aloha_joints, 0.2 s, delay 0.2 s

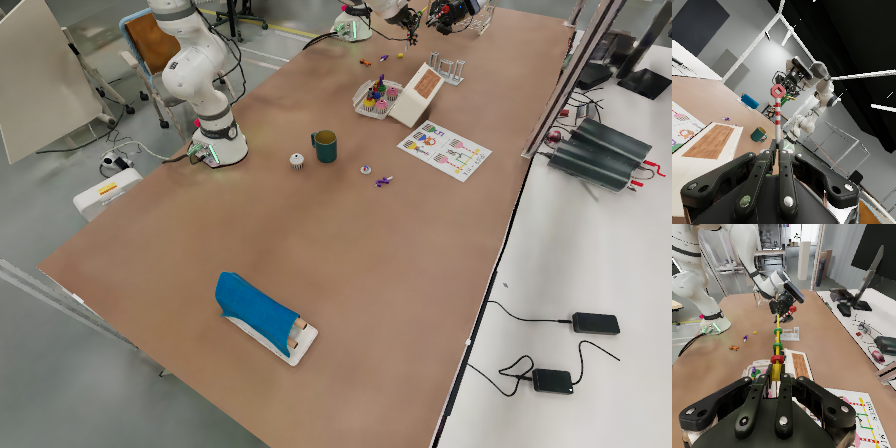R joints 15 -2 19 -121 63 136 -92, 473 -64 366, 7 77 -63, 100 -9 0, 17. L joints 1 25 -11 -119 -82 87 100, 478 175 283, -26 -96 6, -70 24 67, 7. Camera 861 -1148 858, -32 50 -81, 86 50 -3
[0.017, 0.438, -0.194, -2.073, -1.438, 1.523, 1.751, 0.08, 0.263, -0.031, 0.330, -2.106, 1.098, 2.382, -1.602, 0.19]

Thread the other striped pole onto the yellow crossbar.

[-0.010, 0.560, -0.230, -1.944, -1.441, 1.493, 2.105, 0.00, 0.263, -0.031, 0.330, -2.106, 1.098, 2.382, -1.602, 0.00]
